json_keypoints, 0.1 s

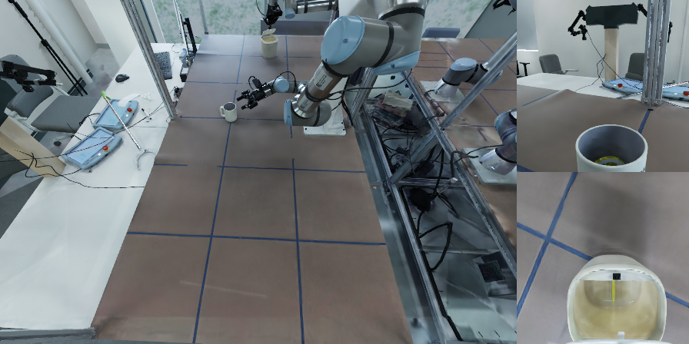R 357 -826 218, 8 -15 -99, 90 44 0, 1. L 543 -35 98, 88 39 -26, 41 -91 0, 88. Camera 376 1122 1023, 2 -57 -82, -100 -4 0
{"right": {"points": [348.2, -807.1, 336.6, 347.8, -830.2, 218.4, 366.8, -821.0, 218.4]}, "left": {"points": [437.6, -81.9, 129.1, 565.2, -84.0, 97.4, 521.5, 14.4, 97.8]}}

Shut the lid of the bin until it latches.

{"right": {"points": [341.5, -794.7, 318.3, 340.8, -818.2, 200.1, 360.3, -808.6, 200.1]}, "left": {"points": [437.8, -80.9, 129.3, 565.3, -82.9, 97.3, 521.7, 15.4, 97.9]}}
